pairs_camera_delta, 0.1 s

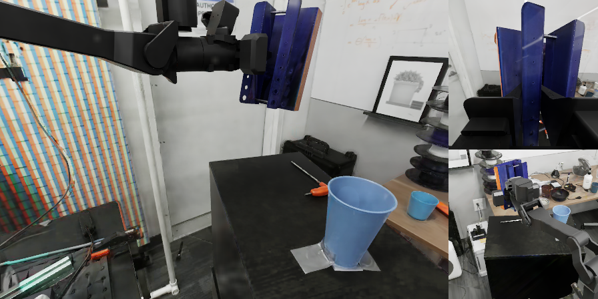R 80 -195 459, 89 -18 42, 46 35 -82, 14. Camera 337, -1 -90 -43

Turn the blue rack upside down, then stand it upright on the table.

position x=-3 y=+34 z=+21 rotation rx=-16.5 ry=-3.5 rz=+3.3 grip=-14
